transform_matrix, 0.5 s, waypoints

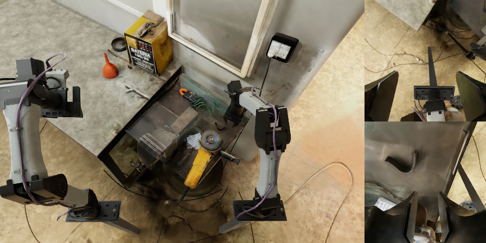R 419 -272 102, 18 -10 -98, -52 -85 -1, 31. L 275 382 412, 48 1 -88, 1 -100 -1, 87. Camera -148 -18 1065, 51 -1 -86, 0 -100 0
right matrix: 0.833 -0.522 0.184 0.419 -0.512 -0.853 -0.105 -0.272 0.212 -0.007 -0.977 0.102; gripper: 0.031
left matrix: 0.875 0.009 0.484 0.275 0.004 -1.000 0.013 0.382 0.484 -0.009 -0.875 0.412; gripper: 0.087

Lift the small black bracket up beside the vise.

right matrix: 0.755 -0.633 0.168 0.447 -0.618 -0.774 -0.138 -0.259 0.218 0.000 -0.976 0.064; gripper: 0.029
